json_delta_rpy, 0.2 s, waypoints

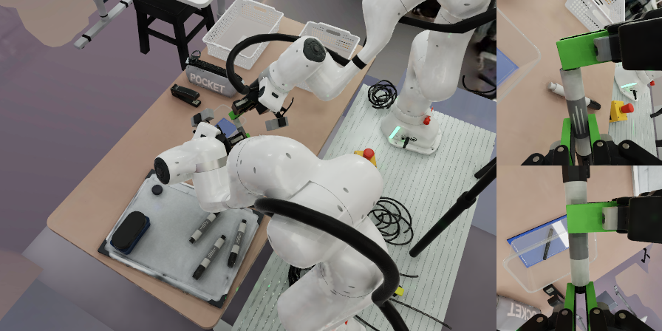R 469 34 170, 54 25 -80, 27 85 45, 13. L 413 79 131, -20 -84 -51, -61 -30 73, 19. Camera 50 710 1151, 26 -46 -85, -87 -49 0

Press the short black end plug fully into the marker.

{"right": {"position": {"x": 0.1, "y": -1.0, "z": 0.0}, "rotation": {"roll": -0.2, "pitch": 0.5, "yaw": -0.1}, "grip": 0.41}, "left": {"position": {"x": -0.2, "y": -0.5, "z": 1.0}, "rotation": {"roll": -0.1, "pitch": 0.0, "yaw": 0.1}, "grip": 0.00}}
